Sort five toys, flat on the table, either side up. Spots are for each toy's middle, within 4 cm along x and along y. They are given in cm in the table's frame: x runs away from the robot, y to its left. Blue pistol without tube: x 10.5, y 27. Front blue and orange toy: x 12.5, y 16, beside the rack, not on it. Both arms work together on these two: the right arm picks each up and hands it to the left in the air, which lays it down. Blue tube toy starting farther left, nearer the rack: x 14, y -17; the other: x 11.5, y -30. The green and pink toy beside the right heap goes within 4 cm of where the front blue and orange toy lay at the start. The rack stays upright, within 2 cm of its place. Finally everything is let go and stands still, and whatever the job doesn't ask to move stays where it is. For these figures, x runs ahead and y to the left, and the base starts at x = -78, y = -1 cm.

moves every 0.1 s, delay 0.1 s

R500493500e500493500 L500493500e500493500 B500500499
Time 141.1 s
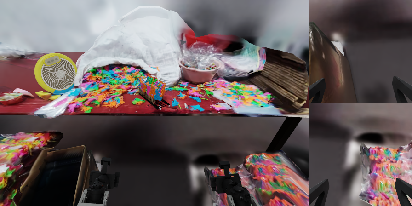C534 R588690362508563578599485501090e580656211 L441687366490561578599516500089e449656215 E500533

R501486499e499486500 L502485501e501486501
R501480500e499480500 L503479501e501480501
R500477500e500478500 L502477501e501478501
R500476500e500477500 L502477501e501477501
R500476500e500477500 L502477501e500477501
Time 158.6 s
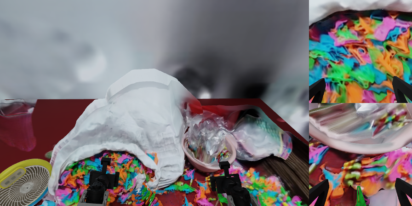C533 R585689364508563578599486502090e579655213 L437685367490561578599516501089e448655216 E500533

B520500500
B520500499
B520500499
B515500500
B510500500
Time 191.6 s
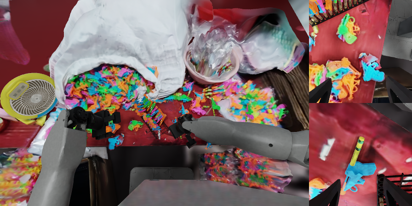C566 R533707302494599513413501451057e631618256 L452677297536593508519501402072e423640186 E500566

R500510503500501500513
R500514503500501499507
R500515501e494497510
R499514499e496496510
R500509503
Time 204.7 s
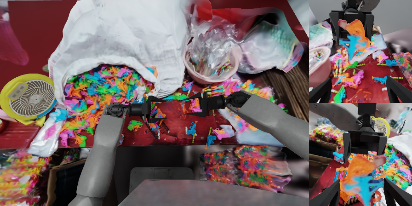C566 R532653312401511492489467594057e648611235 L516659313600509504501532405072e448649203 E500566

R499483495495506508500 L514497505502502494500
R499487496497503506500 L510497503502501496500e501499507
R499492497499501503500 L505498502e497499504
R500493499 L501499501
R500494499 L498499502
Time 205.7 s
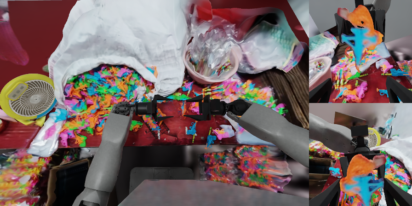C566 R531648309400500500500475597057e650611230 L522659314600500502502534406072e452650207 E500566

R500497500 L500498501
R500498500
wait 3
L505498500501501499468
L510498501502502497468
L516497503503502496481
L522496503503502495500
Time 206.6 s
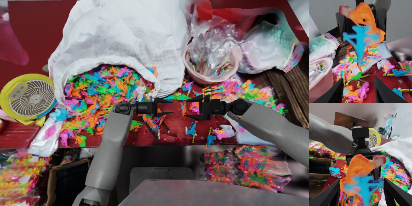C566 R531648309400500500500475597057e650611230 L523659316600498501502536407039e452650208 E500566

L521496501502502496500
L518497500
L513497500
L511498500
L508498500
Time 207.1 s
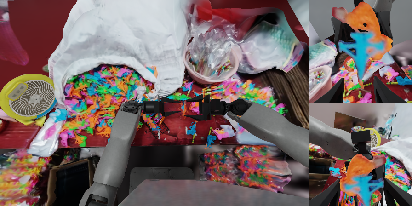C566 R531648309400500500500475597057e650611230 L531658316600494499501538408039e457650210 E500566

L507498500
L504498500
L503499500
L502499500
L502499500
L502499500
L502499499
L502498499
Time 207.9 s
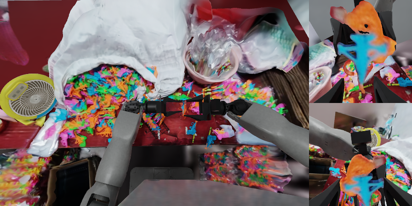C566 R531648309400500500500475597057e650611230 L532658316600494499501539408039e458650210 E500566

hold
hold
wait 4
L501499500500500500495
L503499500500500500495
L503499500500500500492
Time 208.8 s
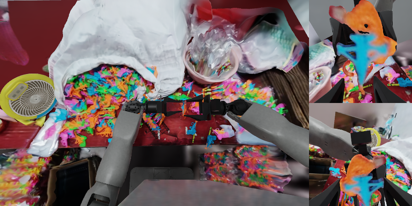C566 R531648309400500500500475597057e650611230 L533658316600494499501539408036e459650210 E500566

L502499500500500500492
L500499500500500500492
L499499500500500500492
L499499500500500500492
L499499500500500500492
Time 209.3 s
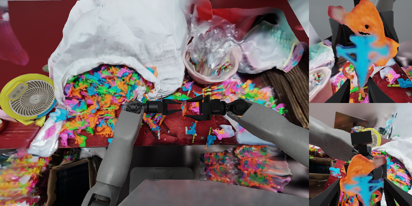C566 R531648309400500500500475597057e650611230 L534658316600494499501539408022e459650210 E500566

L500498500500500500492
L500499500500500500495
L499499500500500500495
L500498500500500500506
hold
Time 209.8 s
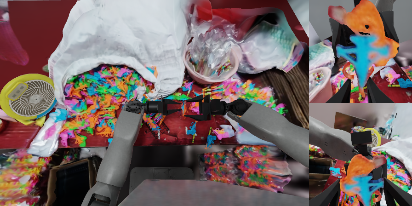C566 R531648309400500500500475597057e650611230 L534658316600494499501539408021e459650210 E500566

R501499500500500500516
R501498500500500500516
R509499501500499499510 L491499500
R518501501 L482500499
R532512509506494489500 L463502496501500510500
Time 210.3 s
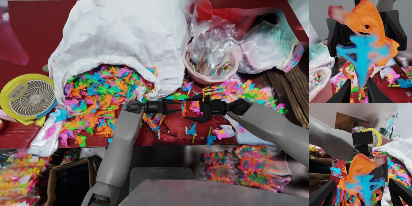C566 R532648309400500499499475597072e650611229 L534658316600494499501538408021e459650210 E500566

R542523515512489480500 L448505491501500520500
R544526524517487475500 L438506486502501529500
R541525526517486474500 L437507483502502533500e430485489
R538527524517484474500 L438505481503503535500e427480492
R536528523517484475500e493498519 L434505480503503538500e424474494
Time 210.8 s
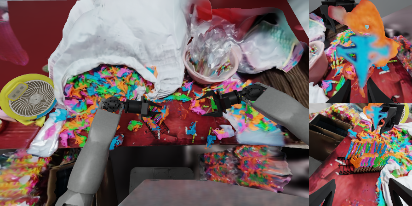C566 R553662316410540481464461585072e653604237 L509660312595531499486538408021e437647206 E500566

R535528523517485475500e492501517 L429509478503502542500e422469495
R534527521516485476500 L424512478503502545500e420463497
R535529519515484475500 L425520477503503548500e423460500
R535528522516484474500 L424526477503503550500e426457504
R534526523516484474500 L431540480503503550500e438461508
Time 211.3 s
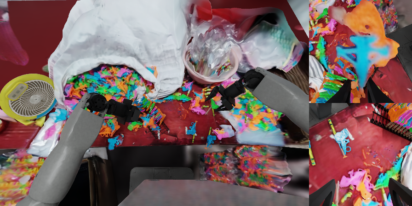C566 R571677324442578477428464560072e651604244 L488664306572570498469530410021e414639205 E500566

R534527521516484475500 L438552483504503550500e452467512
R532526519515485477500 L453559488503502544500e472479515
R530525517514487479500 L470555495503502533500e491492517
R522528512510490484500 L486543501502501519500
R516532508507492488500e493503507 L494534503501500511500
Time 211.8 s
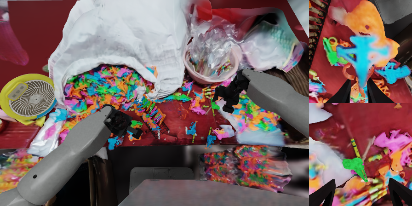C566 R592692336492600495404493527072e647606249 L466691297508600500452503413021e398629210 E500566

R507530504503496494500e493502508 L497527504501499506500
R502524502 L501523502
R500512507 L501515501e501499504
R500508505 L500510501e498498505
R499504502 L499503502
